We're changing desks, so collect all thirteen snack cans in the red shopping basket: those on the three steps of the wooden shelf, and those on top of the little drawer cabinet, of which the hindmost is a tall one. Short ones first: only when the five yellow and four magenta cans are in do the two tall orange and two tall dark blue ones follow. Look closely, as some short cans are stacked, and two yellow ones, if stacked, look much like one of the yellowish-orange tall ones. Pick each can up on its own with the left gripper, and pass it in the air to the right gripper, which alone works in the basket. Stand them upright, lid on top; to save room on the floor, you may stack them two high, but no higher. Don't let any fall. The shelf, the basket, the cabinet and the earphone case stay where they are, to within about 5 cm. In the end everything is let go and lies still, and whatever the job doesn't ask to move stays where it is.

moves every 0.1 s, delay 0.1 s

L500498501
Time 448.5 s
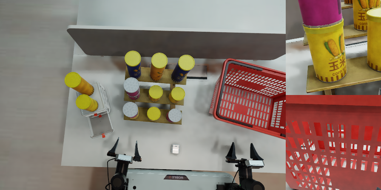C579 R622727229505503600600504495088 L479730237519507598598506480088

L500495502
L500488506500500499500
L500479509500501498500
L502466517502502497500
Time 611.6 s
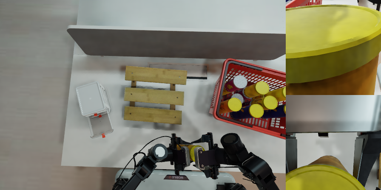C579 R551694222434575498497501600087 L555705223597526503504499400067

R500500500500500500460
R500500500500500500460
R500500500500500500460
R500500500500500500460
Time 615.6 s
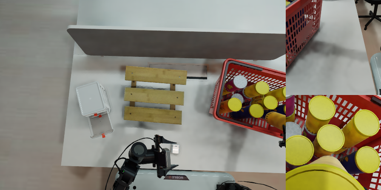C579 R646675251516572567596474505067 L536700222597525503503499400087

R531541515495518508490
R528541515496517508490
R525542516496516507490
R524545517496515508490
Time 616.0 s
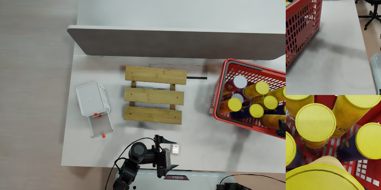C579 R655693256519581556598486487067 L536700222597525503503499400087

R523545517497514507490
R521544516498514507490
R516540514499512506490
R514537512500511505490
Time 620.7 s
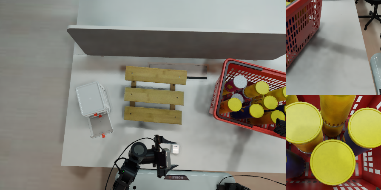C579 R653693252522575562596496471087 L536700222597525503503499400087

R452468487522494497500
R461473490520496498500
R469477492517497499500
R481485496512498500500
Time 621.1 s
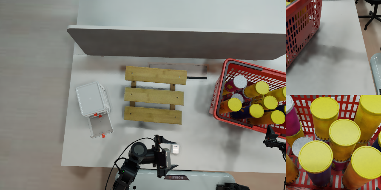C579 R637683247519558580598498479087 L536700222597525503503499400087

R488490498509499500500
R495494501505500500500
R499497502
R500498502
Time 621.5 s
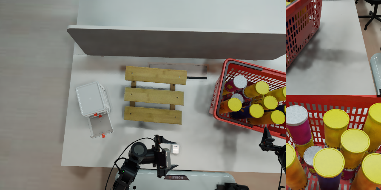C579 R633681246517552583598499480087 L536700222597525503503499400087

R500498502
R501498502
R501498502
hold
hold
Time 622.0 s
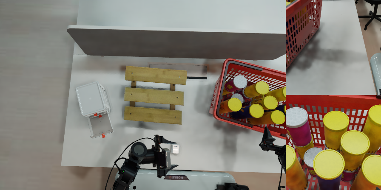C579 R634680247518551584598499480087 L536700222597525503503499400087

hold
hold
hold
hold
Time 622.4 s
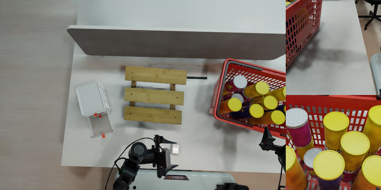C579 R634680247518551584598499480087 L536700222597525503503499400087

hold
hold
hold
hold
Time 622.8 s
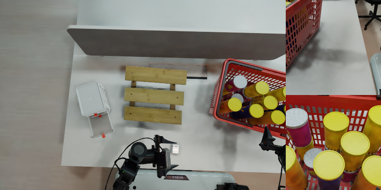C579 R634680247518551584598500480087 L536700222597525503503499400087

hold
hold
hold
hold
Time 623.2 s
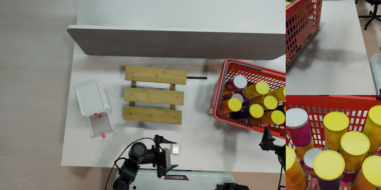C579 R634680247518551584598500480087 L536700222597525503503499400087

done
